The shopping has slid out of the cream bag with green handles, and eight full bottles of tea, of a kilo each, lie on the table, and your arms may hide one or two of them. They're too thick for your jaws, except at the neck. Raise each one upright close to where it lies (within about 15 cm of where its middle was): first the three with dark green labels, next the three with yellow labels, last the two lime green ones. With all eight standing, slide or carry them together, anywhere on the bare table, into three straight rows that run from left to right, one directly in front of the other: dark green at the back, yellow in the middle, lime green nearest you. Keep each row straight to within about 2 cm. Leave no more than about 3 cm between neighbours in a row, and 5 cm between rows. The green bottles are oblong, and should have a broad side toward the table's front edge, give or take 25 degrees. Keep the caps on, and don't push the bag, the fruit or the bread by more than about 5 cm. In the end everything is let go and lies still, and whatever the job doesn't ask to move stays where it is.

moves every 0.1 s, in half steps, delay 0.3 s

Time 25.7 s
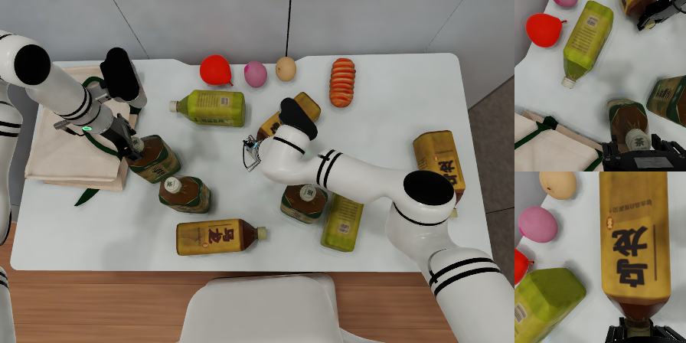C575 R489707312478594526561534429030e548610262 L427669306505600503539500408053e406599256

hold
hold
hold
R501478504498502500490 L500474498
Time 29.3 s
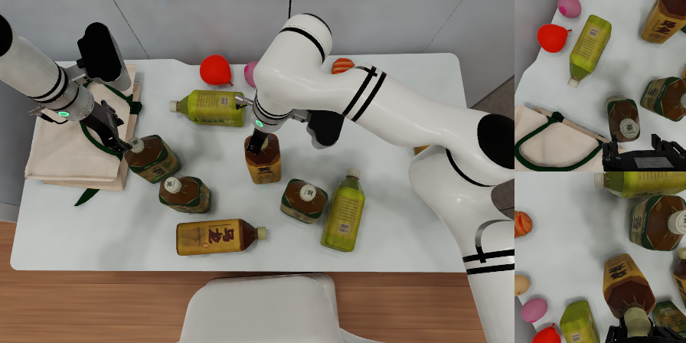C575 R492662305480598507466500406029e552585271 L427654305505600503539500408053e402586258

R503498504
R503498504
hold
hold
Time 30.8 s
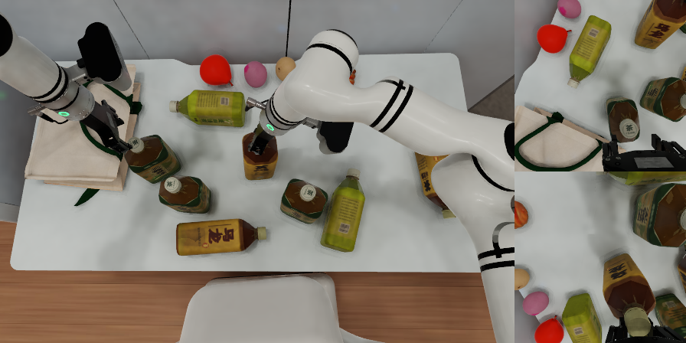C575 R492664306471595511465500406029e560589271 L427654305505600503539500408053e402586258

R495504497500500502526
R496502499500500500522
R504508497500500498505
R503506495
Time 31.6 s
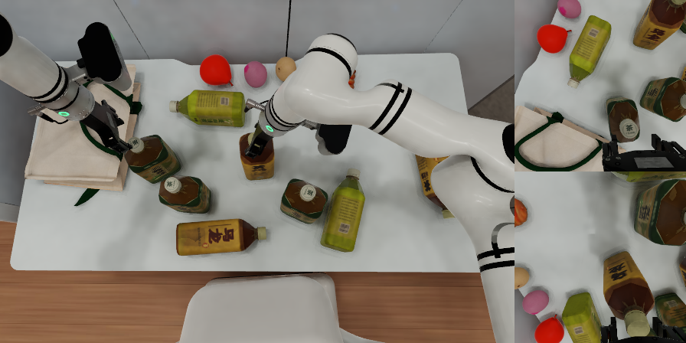C575 R491665306470595512465500406053e561590271 L427654305505600503539500408053e402586258

hold
R512476498 L522500486500502498500
R522452496 L545502471498504498500
R563436498501502496500 L577504446495510495500
R598434499504504491500 L599506432492514491500
R629442501507506484500 L612506425492518489500
R641450501508506480500 L613504423492518489500
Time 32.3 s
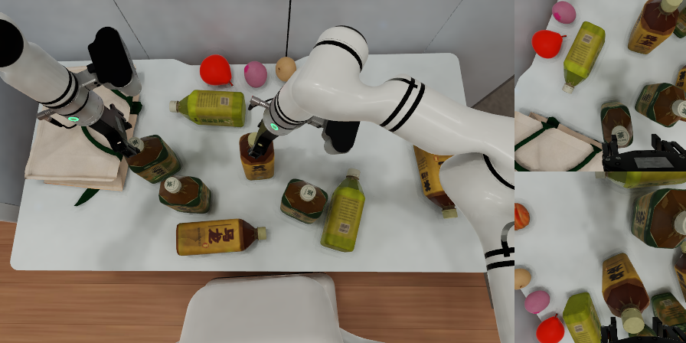C575 R494659304470595511466500406053e564587271 L433653301506600502538500407053e403588258

R647458500510506480500 L617504424491522487500e534512518
R647462500510508480500 L617506424491522487500e539510521
R636470498507506482500 L605514434494518489500
R622476500506504487500e566490462 L596524438494518491500
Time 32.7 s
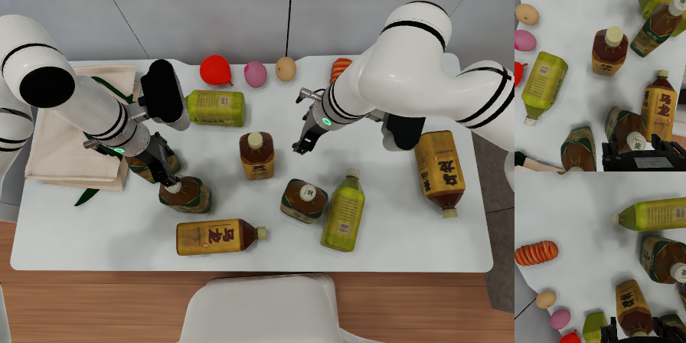C575 R522647303482597517464510407053e580579267 L458654284514599494525491404053e409593260

R584498502503504493500e547506470 L585546444492516491500
R554520504501504496500 L580562450494514491500
R519514502 L565586457497508495500
R507504503 L555602461497506496500
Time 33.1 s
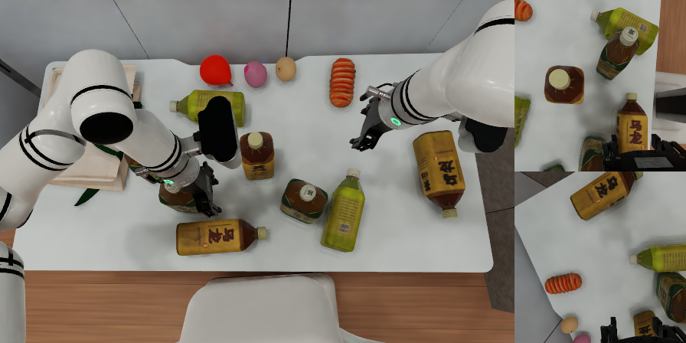C575 R545644303492597521462517409053e592576262 L478660272520597488513485402053e416598262

L543612469
L536614475
L523588481
L517562484
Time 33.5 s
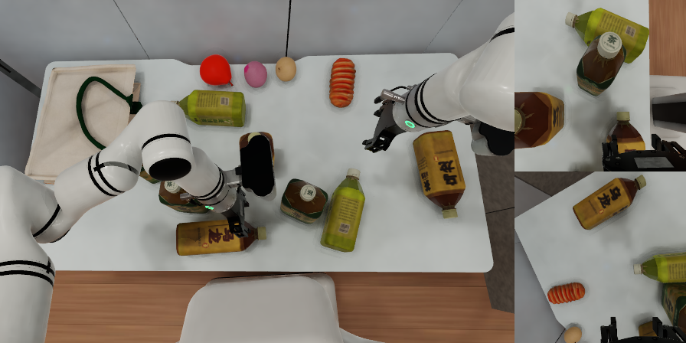C575 R547646303493597521462517409053e595577260 L489679265521597486507484402053e423609260

L509530494
L503510495
hold
hold
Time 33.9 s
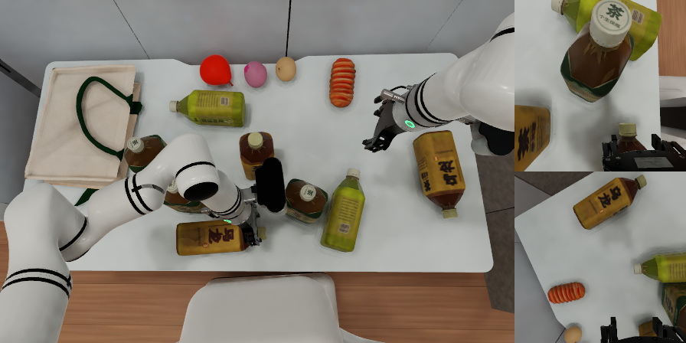C575 R547646304492597521462517409053e595577260 L492692262521597485508483402053e425616256

L504522499
L507540496
L510552490
L514556489
L512550489498498498491
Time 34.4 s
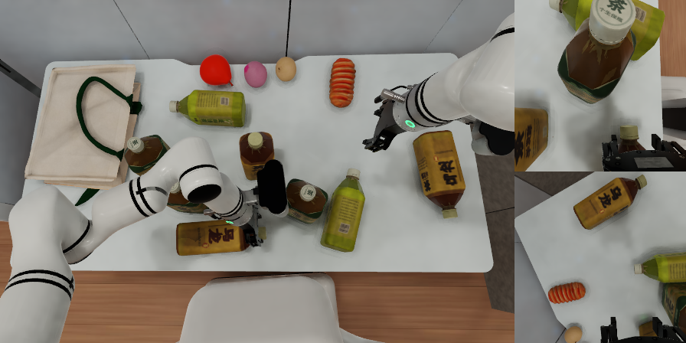C575 R547646304493597521462517409053e595577260 L493697262521597485508483402053e427618254

L511540492498498498491
L505522495500500500460
L504506497500500500460
L500500500500500500467
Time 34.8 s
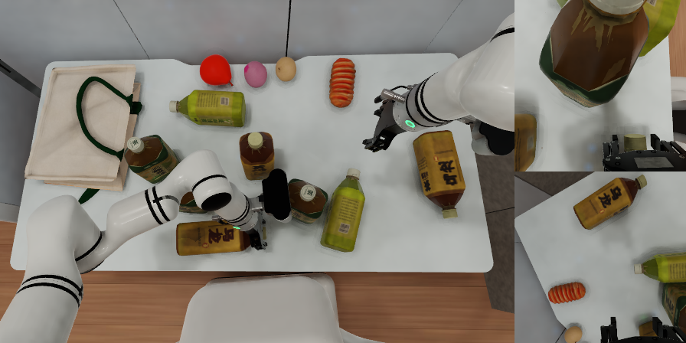C575 R547646304493597521462517409053e595577260 L495706261522596485508483402045e429622252

L500500500500500500471e497494507
L500500500500500500471
L500500500500500500471
hold
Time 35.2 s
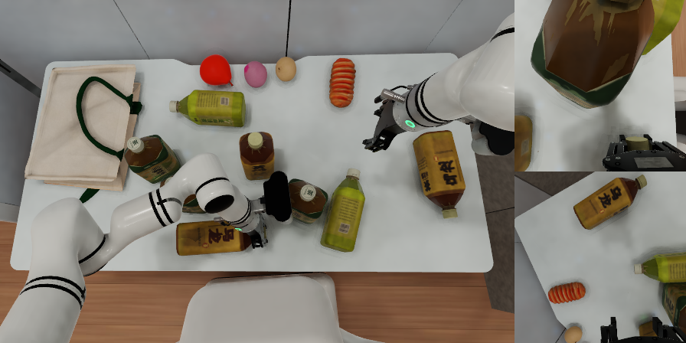C575 R547646304493597521462517409053e595577260 L496707260522596485508483402030e429623251

hold
R516510491500492498500 L496476499500502498490
R531520482501484496500 L489454498501504496490
R551534470500470492500 L478424500503506493490
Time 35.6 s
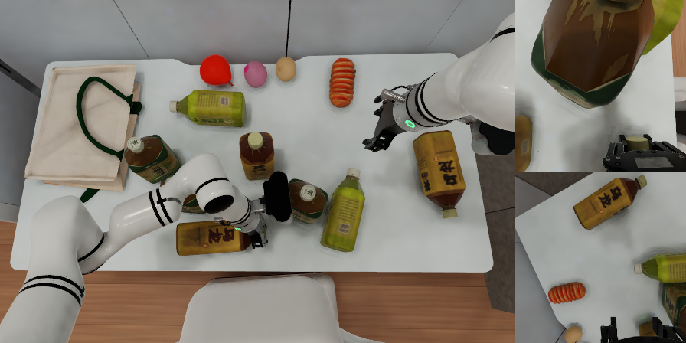C575 R547646304493597521462517409053e596577259 L496707260522596485508483402030e428621252

R562542463502456489500 L469406500502508491490
R570546460502452487500 L457400500504510489490
R570546460502448487500 L449400498506510489490
R566542462502444487500 L438408498508508488490
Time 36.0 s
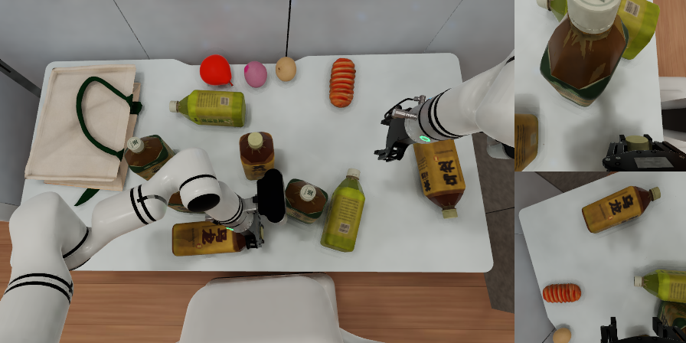C575 R555652299493598521486520403053e603579252 L492693260526595485502484401030e421617253

R566542462502444487500 L434416497510508488490
R562540463503444485500 L438436496509506492490
R560540464503444485500 L448452496507502495490
R558540464501442485500 L461464498505502495490e459488467
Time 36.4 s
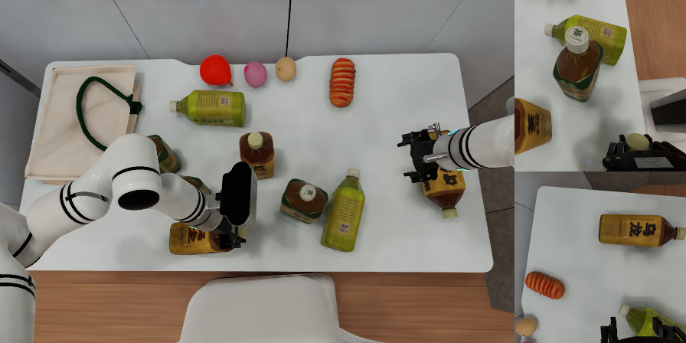C575 R567659292493598520524521405053e611581242 L483676259533594487495488401030e409611252

R560540464501442485500 L467472498505502493490e465494468
R560540464503444485500 L467476496505502493490
R560540462504444487500 L462474493505500493490
R561542459502444487500 L454478495507500493490
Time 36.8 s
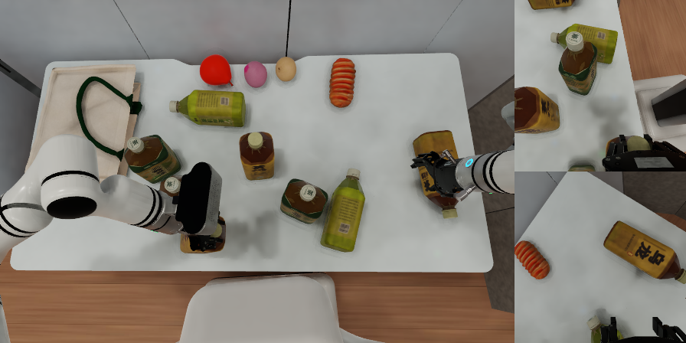C575 R578667285495598520566518427053e617581229 L474666259537593491491494401030e398606246

R566542461501446485500 L448484496507498495490
R568546460501448485500 L448494496
R566548461502448487500 L454496493
R566552461502456489500 L477496496
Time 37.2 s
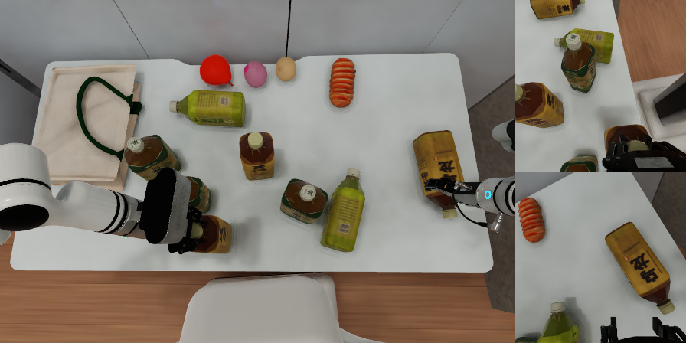C575 R590676278496598520593511464053e620580217 L465662258541591495490499401029e390604237

R562554463500464492500 L494498499
R540552476499480496500 L504496499
R518544490500494500500 L506496499
R502524500 L506496501
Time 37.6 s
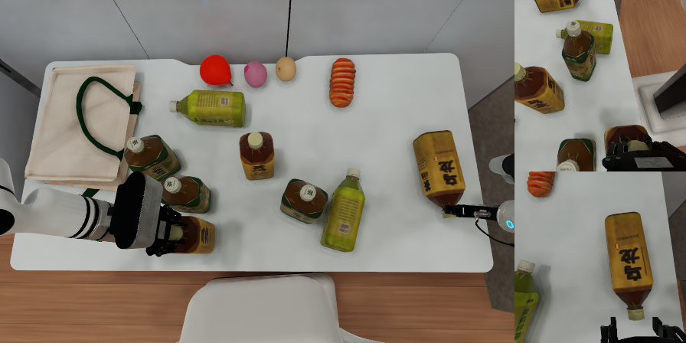C575 R604685271498598521600501502053e621579208 L457662257541591496491500400029e385602229

R498508500 L506496501
R496502503 L504496501
hold
hold
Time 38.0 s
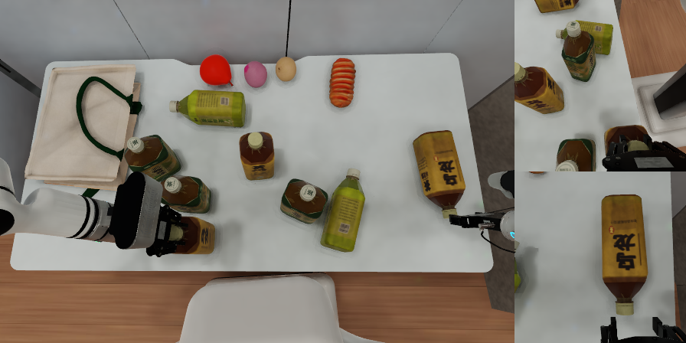C575 R608692269498598520600500508053e621583206 L458662257541591496491500400029e385602229

hold
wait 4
L504508499499500494490
L506514499500500488490
L504516497498498492490
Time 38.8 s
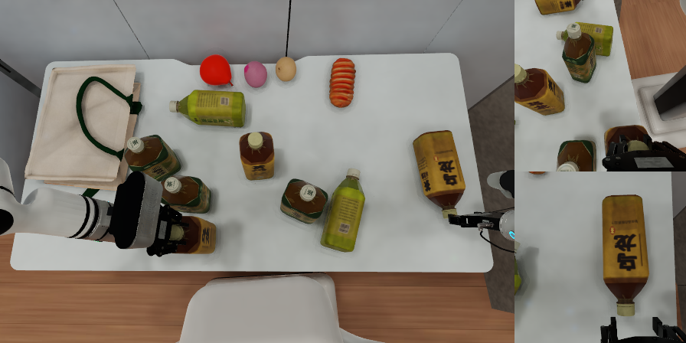C575 R608693269498598521600500508053e621583206 L458661257542591496491500400029e385603228

L500516498
L500512498
L500508498
L500506498500500500525
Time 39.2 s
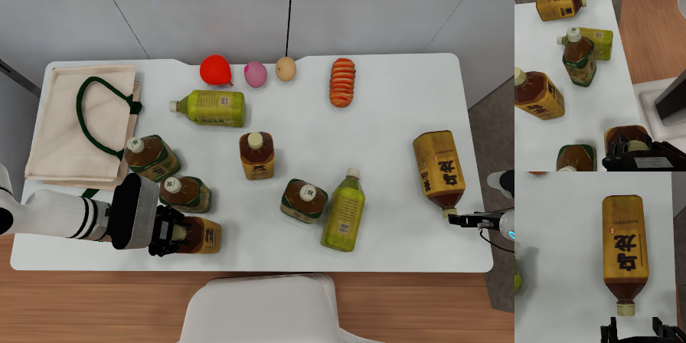C575 R608693269498598521600500508053e621583206 L459664257546589496490500400029e385605226

L500504498498500500525
L498504498498500500521
L493506497498500502505
L493506495
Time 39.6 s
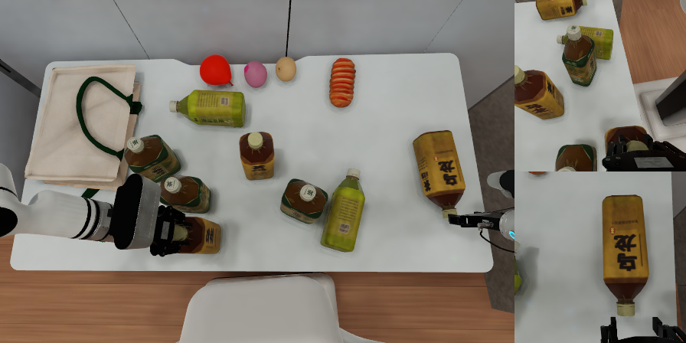C575 R608693269498598521600500508053e621583206 L459664258546589496491501400040e385605225

L495506497
L497504496
hold
hold
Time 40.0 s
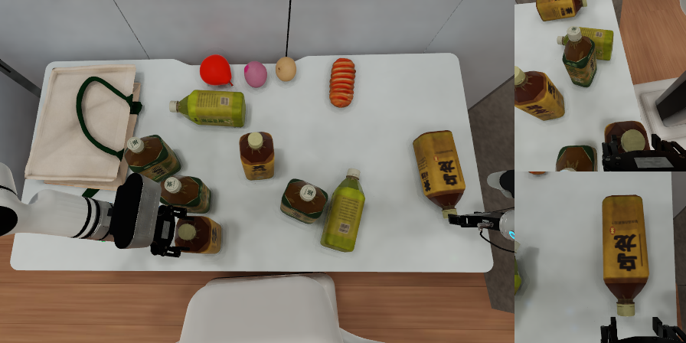C575 R608693269498598521600500508053e621583206 L459664258546589496490500400053e385606225

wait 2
R496518503
R493538507500498500500
R490554512
R489558516
R491550514502498502491
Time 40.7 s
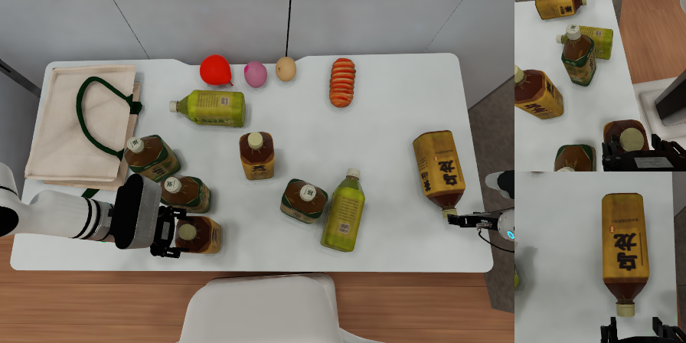C575 R608695269498598520600500509053e621585207 L459665257546589496491500400053e385606225

R491540514502498502491
R495520507500500500460
R495506503500500500460
R498500502500500500467
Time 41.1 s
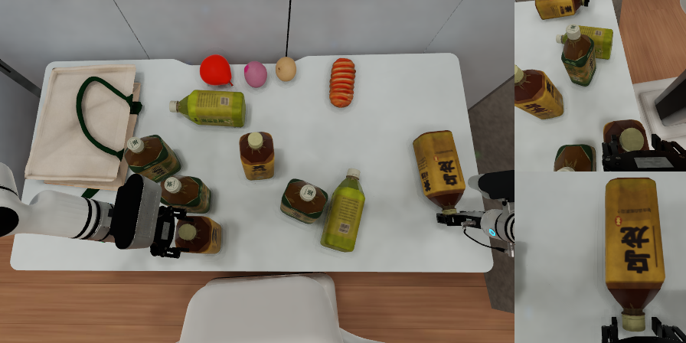C575 R607705271498598521600500510049e619593209 L459665257546589496491500400053e385606225

R498500500500500500472
R498500500500500500472
R500500500500500500472
R499476506 L493478507
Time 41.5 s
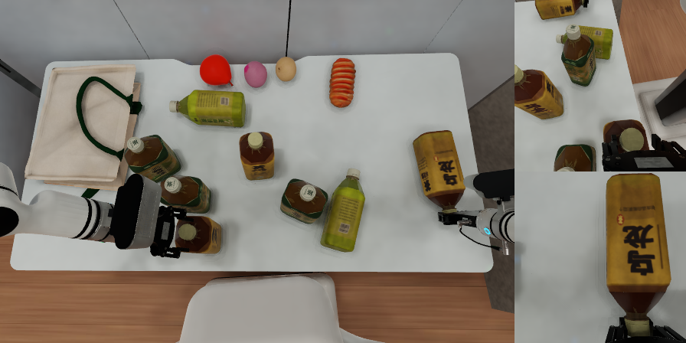C575 R607707272498598521600500510029e619595210 L459665257546589496491500400053e385606225

R498452513 L486456513
R501420526 L477452549505498505500
R501400538 L473458579510498510500
R502392551 L473470611518496517500
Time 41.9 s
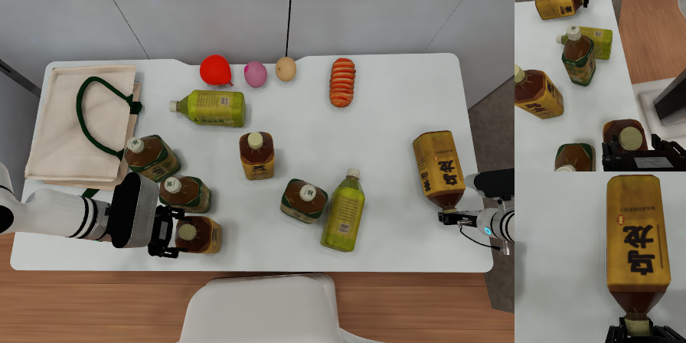C575 R606705271498598520600500510029e619593211 L458662258546589495491500400053e385604227

R501392555 L473480623521496524500
R500398563 L474488627524494528500
R499404569 L477490629528494529500
R501422565504502499490 L478492627528494529500
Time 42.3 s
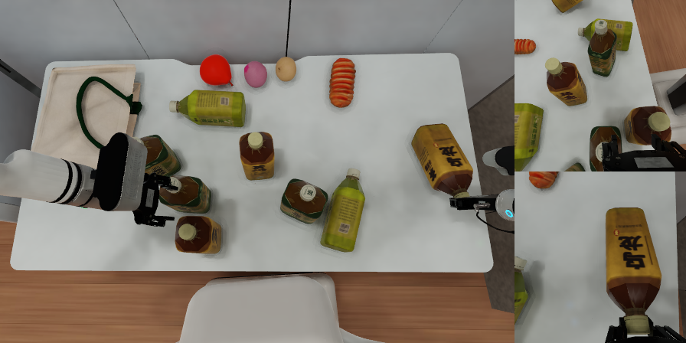C575 R605687278497598520600501509030e621583214 L452656275537593503494506400053e387596236

R498438560 L482492626528494529500
R499456545502504500490 L484492624528494529500
R498464543 L486494623528494529500
R497466547504506499490 L488506615523494526500
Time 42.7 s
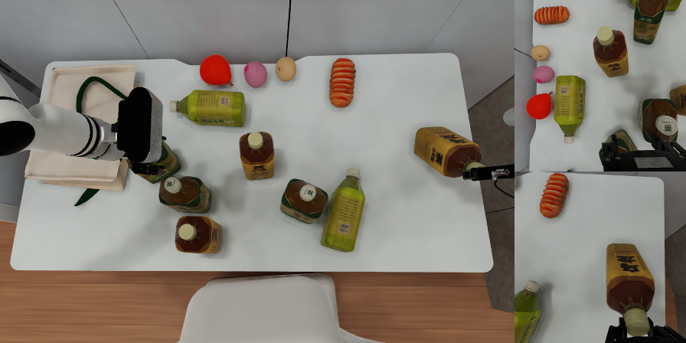C575 R604670290497598519600501509030e619575223 L444655303512596524497525403053e395591250

R494466552504506499490 L490516606521496522500
R492470561504506499490 L493538587518498519500e554532524
R492478563504508499490 L496556574515498515500e550544517
R491488559504504499480 L501584549508498511500
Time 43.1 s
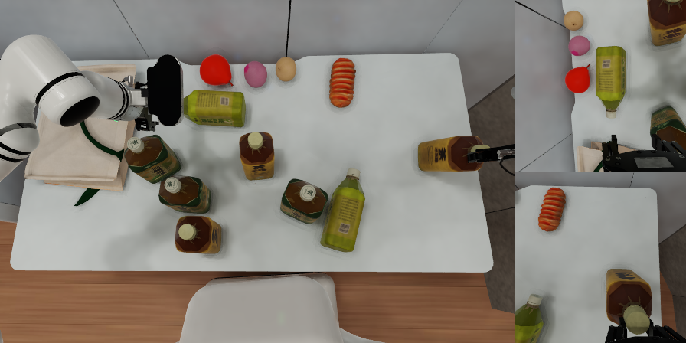C575 R604665296499598519600500505030e618575228 L439657323494592539496538408053e405590258

R491490557504502501480 L505594536505500507500
R495492536502500502480 L507606515
R496492519 L505612503
R500492508 L505590497
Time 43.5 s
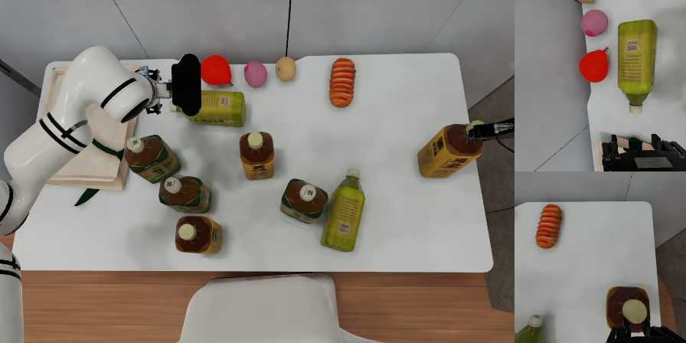C575 R604663306500598520600500501021e615576236 L437670337483587547494547412053e413598261

R499492506 L505566497
R500492508 L506532499
R502492508 L504512497
R502492508
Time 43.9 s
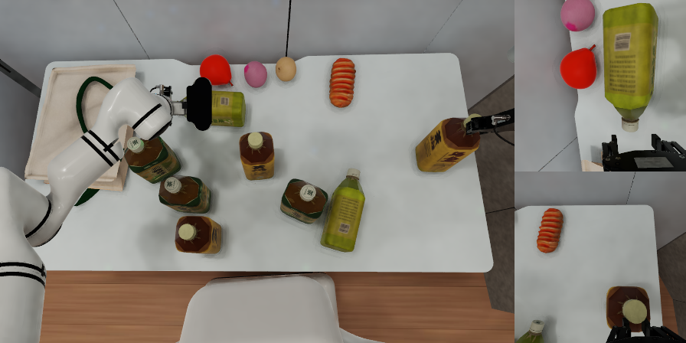C575 R603662309499598519600500501021e613577239 L437688339482586547493547412053e418606260

R501494506
R501496504
hold
hold
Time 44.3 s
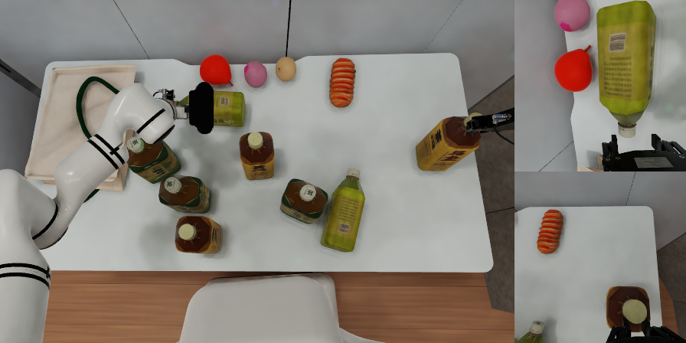C575 R603662309499598520600500501021e613577239 L437691338482586547493547412053e419608259

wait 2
R500504500494500499490
R500508498487500498490
R495512495484500499490
R493512495484500501490
R493514497492500502490
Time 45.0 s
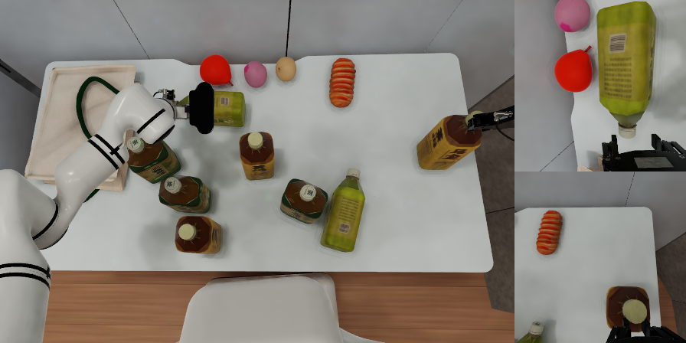C575 R604662310500599517600500501021e612577242 L438691338483586547493547412053e419608259

R493516497
R496516493
R498516488
R497516486494500501534
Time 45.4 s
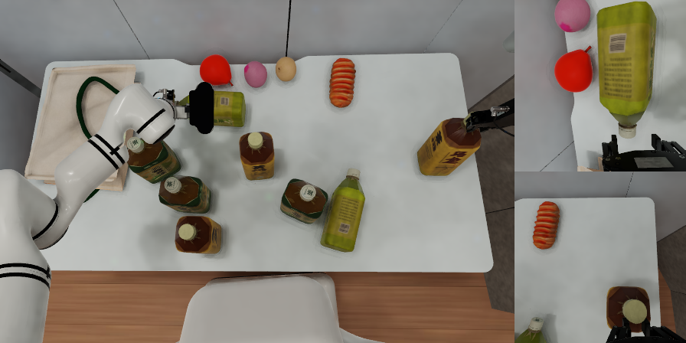C575 R603663310500599512600500501021e609578246 L438691339483586547493547412053e419608259

R497516486494500501534
R497514484494500501528
R497512486496500499509
R499510486
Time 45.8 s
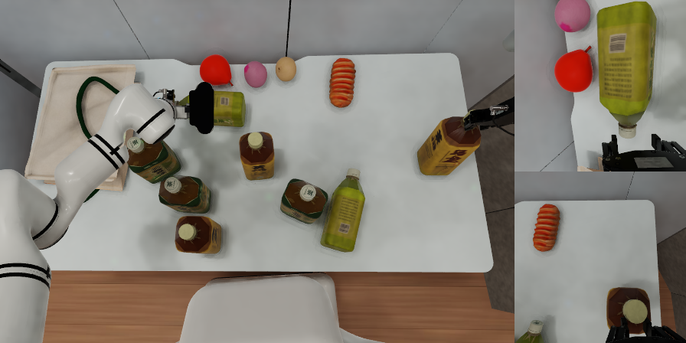C575 R603663311500599513600500501035e608578246 L438691339483586547493547412053e419608259

R500508490
R503506493
R501504496
R502502498
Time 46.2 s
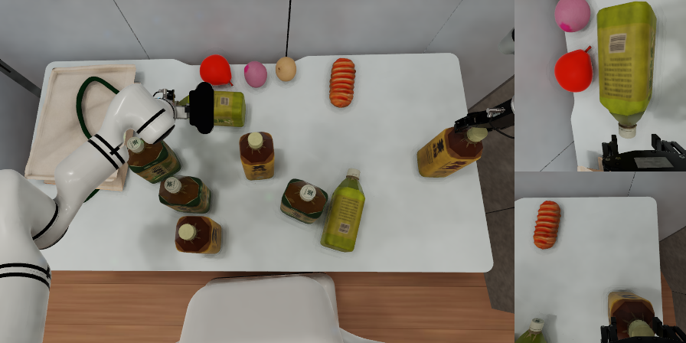C575 R603664310500599511600500501053e608579247 L438691339483586547493547412053e419608259

hold
hold
hold
L495526515
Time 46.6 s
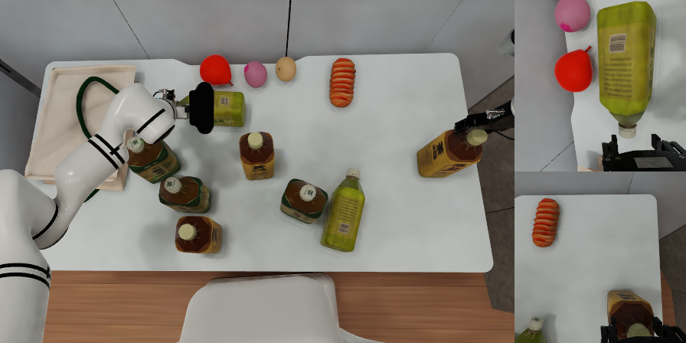C575 R603665310500599511600500501053e608579247 L438691339483586547493547412053e421609259

L490554531
L492562532500500500491
L502556530500500498491
L507530517502500498460
L513508506502500498460
L506500501500502500467
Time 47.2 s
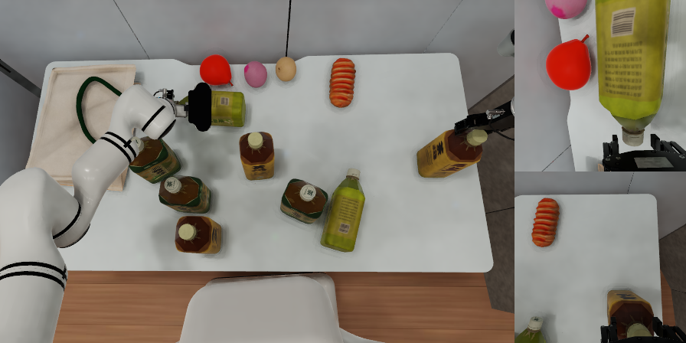C575 R603665310500599511600500501053e608579247 L433703345482586547493546412045e427610260

L502500500500500500471
L502500500500500500471
L502500500500500500471
R500474498 L506480499499504504490
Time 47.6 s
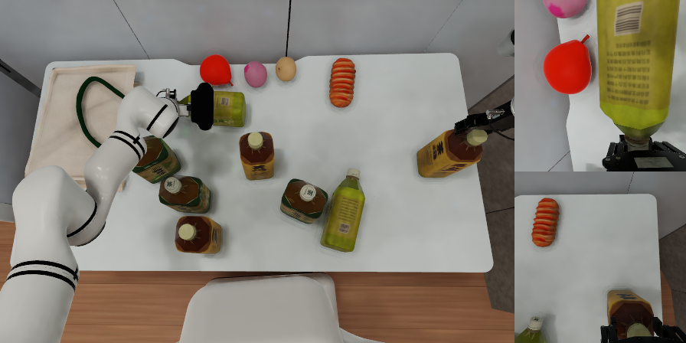C575 R603665309500599511600500501053e608579247 L435704346482586548493547412029e431611261

R499450496 L512458498500508508490
R484428501498502502500 L515428505501514516490
R470422502496504501500 L509412506501518524490
R442432505492508502500 L508402509498522529490
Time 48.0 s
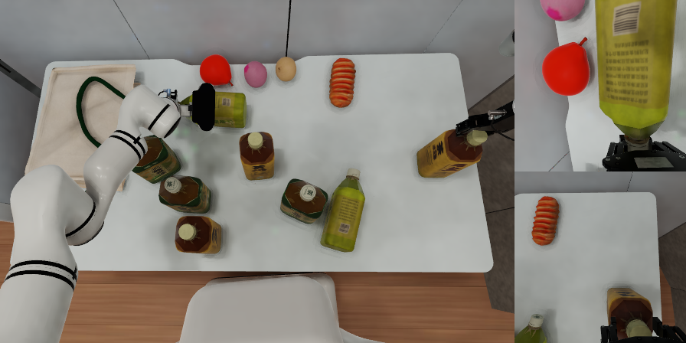C575 R603663309500600510600500501053e608577247 L436702345482586547491546412029e430610261

R424444505490510502500 L506398511496522531490
R393466505486512503500 L502404510490520533490
R374478504482514503500 L502412510489520535490
R372498503481512506500 L500430510491514528490
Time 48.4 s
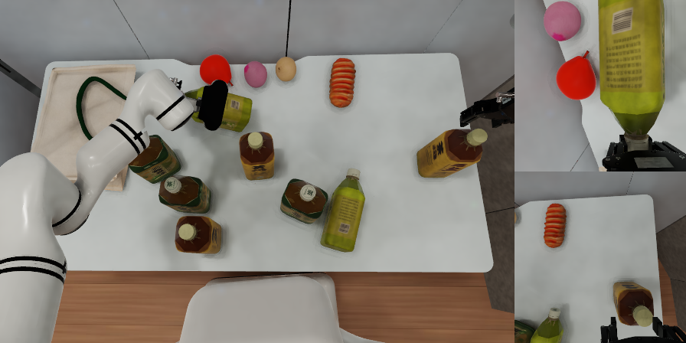C575 R594648308500600504600500493053e602571253 L440684344473584547468539413029e430602265

R380510501483512505500 L502446510492508520490
R397532496482512503500 L502464508494504513490
R407546494484510503500 L499472506496504511490
R428568486486510503500 L499478506496504511490
